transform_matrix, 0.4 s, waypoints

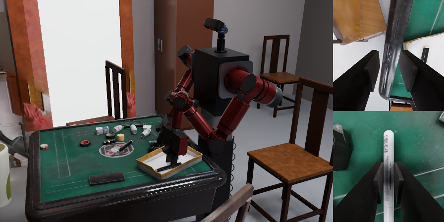R 332 -61 25, 41 -12 -91, -27 -96 1, 14. L 424 372 125, 13 2 -99, 17 -99 1, 30. Camera 899 1615 850, -32 -88 -34, -94 34 0
right matrix: 0.872 -0.271 0.407 0.332 -0.242 -0.963 -0.121 -0.061 0.425 0.007 -0.905 0.025; gripper: 0.014
left matrix: 0.976 0.170 0.134 0.424 0.170 -0.985 0.018 0.372 0.135 0.006 -0.991 0.125; gripper: 0.030

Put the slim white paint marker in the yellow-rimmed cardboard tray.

right matrix: 0.908 -0.105 0.406 0.342 -0.112 -0.994 -0.007 -0.029 0.404 -0.040 -0.914 0.099; gripper: 0.000
left matrix: 0.976 0.170 0.135 0.424 0.170 -0.985 0.017 0.372 0.136 0.006 -0.991 0.125
